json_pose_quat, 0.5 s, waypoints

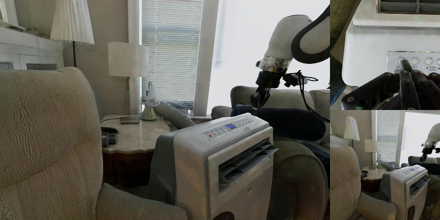R 470 -44 291, 18 -4 -98, 19 98 -1, 0. Camera 336 675 459, 63 -73 -26, -75 -66 4
{"arm": {"position": [0.470, -0.044, 0.291], "rotation": [0.093, 0.095, 0.991, -0.012], "gripper": 0.000}}

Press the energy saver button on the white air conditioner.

{"arm": {"position": [0.474, -0.046, 0.292], "rotation": [0.097, 0.098, 0.990, -0.014]}}
